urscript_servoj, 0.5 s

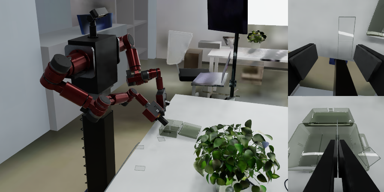R joints 142 -113 -5 53 4 -75 -86, 482 -28 66, 76 0 -65, 0 -100 0, 1. L joints -114 -112 144 -81 -1 109 -67, 417 146 62, 13 3 -99, 17 -99 0, 63. Camera 946 -1676 866, -32 88 -34, 94 34 0
servoj([2.4772, -1.9687, -0.0831, 0.9196, 0.0738, -1.3149, -1.5060]) # right
rq_move(251) # right
servoj([-1.9889, -1.9464, 2.5203, -1.4212, -0.0104, 1.9090, -1.1707]) # left
rq_move(48) # left

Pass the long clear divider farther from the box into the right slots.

servoj([2.4544, -1.9746, -0.1177, 0.8582, 0.0659, -1.2596, -1.4760]) # right
rq_move(255) # right
rq_move(47) # left
